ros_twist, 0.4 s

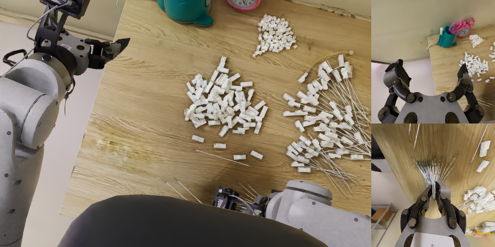R 224 -147 40, 0 9 -100, 100 -2 0, 7. L 455 247 243, 80 -10 -59, -14 -99 -2, 121. Camera 188 11 1041, 17 4 -98, 25 -97 0

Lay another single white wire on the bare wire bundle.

right_twist: {linear: {x: -0.011, y: 0.122, z: 0.020}, angular: {x: 0.00, y: 0.00, z: -0.28}}
right_gripper: {position: 0.008}
left_twist: {linear: {x: 0.000, y: 0.000, z: 0.000}, angular: {x: 0.00, y: 0.00, z: 0.00}}
left_gripper: {position: 0.121}
